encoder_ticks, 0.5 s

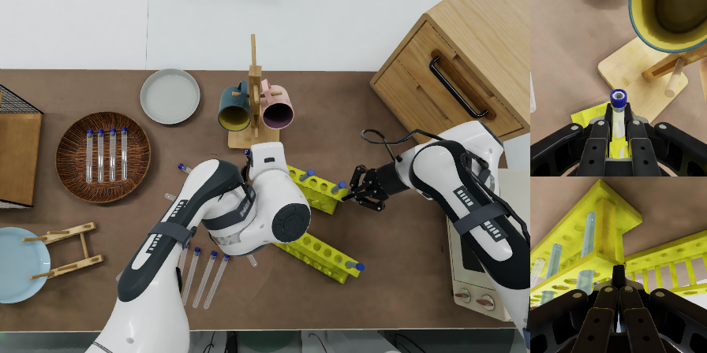R joints 1 17 0 -109 38 104 53, 535 -205 104, -27 60 -75, -92 -40 1, 0. L joints -31 22 -6 -101 42 136 -113, 643 48 129, 51 19 -84, 70 -66 28, 14. Camera 464 36 897, 16 -3 -99, -1 -100 2
2061,2238,2053,808,2484,3226,2656,0,1695,2304,1976,893,2529,3599,757,14

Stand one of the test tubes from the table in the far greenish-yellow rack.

2062,2259,2055,815,2477,3229,2644,0,1602,2358,2003,991,2647,3420,726,0
